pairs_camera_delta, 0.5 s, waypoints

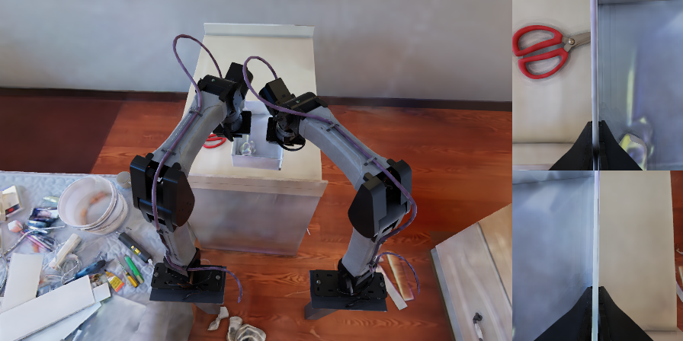R 81 -97 833, 2 9 100, 99 12 -3, 3. L -61 -109 829, 4 23 97, 100 3 -5, 3. Camera 1071, 0 -53 -85

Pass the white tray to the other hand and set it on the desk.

R: position x=+2 y=-2 z=-3 rotation rx=+0.9 ry=-0.6 rz=-0.7 grip=-3 | L: rotation rx=+0.0 ry=-0.1 rz=-0.2 grip=-3
